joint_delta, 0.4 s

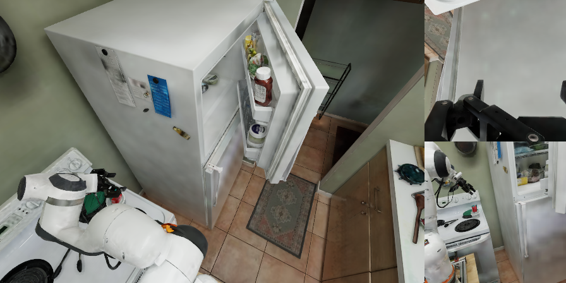R joints 23 10 60 -97 -48 91 114, 529 -278 269, -20 -59 -78, 92 -39 6, 88. Camera -2 -45 1056, 24 -59 -77, -93 -38 1

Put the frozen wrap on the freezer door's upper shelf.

R698669446521311462733501
